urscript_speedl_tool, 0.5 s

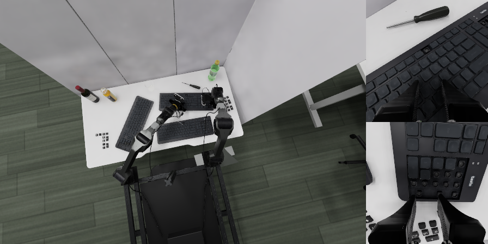R 218 1179 401, 1 100 -1, -5 1 100, 31. L -15 1205 412, 38 75 55, 82 0 -57, 32. Camera 1230, 0 98 21, 100 0 0

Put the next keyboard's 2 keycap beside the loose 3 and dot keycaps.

speedl(in_tool([0.042, 0.002, 0.006, 0.03, 0.00, 0.06]), a=5) # right
rq_move(173) # right
speedl(in_tool([0.000, 0.000, 0.000, 0.00, 0.00, 0.00]), a=5) # left
rq_move(173) # left
